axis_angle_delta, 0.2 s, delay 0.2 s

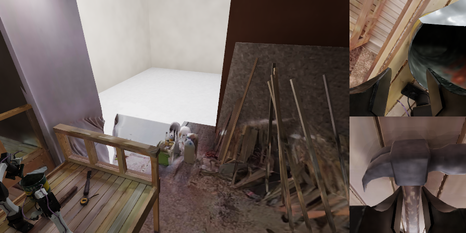R 176 151 14, -1 -2 -100, -1 100 -2, 29. L 195 478 245, 40 26 -88, 54 -84 0, 55. Camera -380 -1108 1363, 84 30 -45, 34 -94 0

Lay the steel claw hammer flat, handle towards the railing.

right position: -0.1 0.8 -0.3; rotation: 0.68 0.08 0.73 0.7; gripper: 0.0
left position: 0.1 -0.8 0.4; rotation: 0.21 -0.68 -0.70 2.8; gripper: 5.5
